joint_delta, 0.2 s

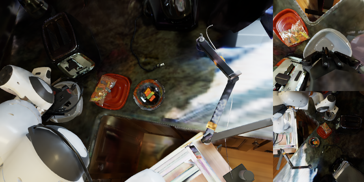R joints 3 2 7 -137 -2 140 1, 488 86 65, -2 -2 -100, -17 98 -1, 9. Camera -44 -251 961, 40 7 -91, -51 -81 -28

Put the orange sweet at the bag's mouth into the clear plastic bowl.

R502555500498489567505491
